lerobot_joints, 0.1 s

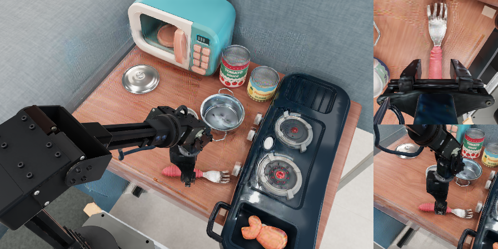R joints -12 2 43 2 43 -130, 235 -46 33, 1 1 -100, -89 -45 -1, 42. Camera 22 -170 610, 44 27 -86, 53 -85 0
{"j1.pos": -11.5, "j2.pos": 2.1, "j3.pos": 43.1, "j4.pos": 2.1, "j5.pos": 42.8, "j6.pos": -129.8, "grip.pos": 82}

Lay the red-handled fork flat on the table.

{"j1.pos": -11.6, "j2.pos": 5.3, "j3.pos": 44.2, "j4.pos": 2.3, "j5.pos": 39.0, "j6.pos": -130.2, "grip.pos": 73}
